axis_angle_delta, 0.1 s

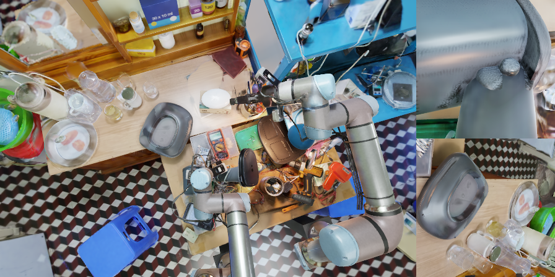R 736 46 428, 31 74 -60, -12 65 75, 34. L 509 217 62, 2 -15 -99, 92 -39 8, 63. Camera 516 227 1229, 14 -5 -99, -31 -95 0

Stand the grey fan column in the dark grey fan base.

right rotation: 0.45 0.82 -0.37 0.1; gripper: 3.5
left position: 0.0 0.0 1.8; rotation: 0.87 -0.48 0.10 0.8; gripper: 2.3
